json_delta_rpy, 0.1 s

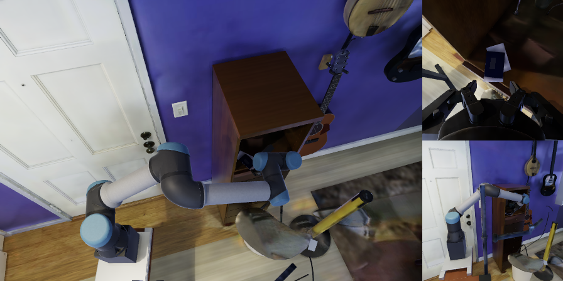R 695 348 56, -36 33 -87, 69 72 -1, 71. Camera 446 -258 1325, 1 51 -86, 100 -1 0

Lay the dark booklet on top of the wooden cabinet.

{"arm": {"position": {"x": -3.1, "y": 2.9, "z": -3.0}}}
